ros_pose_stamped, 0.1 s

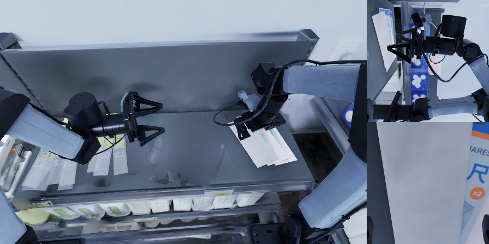R 311 -294 48, 9 -1 -100, 30 -95 4, 98. L 296 14 153, 12 -99 -2, 4 -1 100, 98. Camera -58 -19 588, 62 -6 -79, -7 -100 2
right_pose: {position: {x: 0.3106, y: -0.2936, z: 0.0480}, orientation: {x: 0.987, y: 0.153, z: 0.041, w: 0.014}}
right_gripper: {position: 0.0982}
left_pose: {position: {x: 0.2964, y: 0.0136, z: 0.1525}, orientation: {x: 0.710, y: 0.055, z: 0.029, w: 0.701}}
left_gripper: {position: 0.0982}

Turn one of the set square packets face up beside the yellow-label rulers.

right_pose: {position: {x: 0.3071, y: -0.2962, z: 0.0338}, orientation: {x: 0.989, y: 0.149, z: 0.015, w: 0.013}}
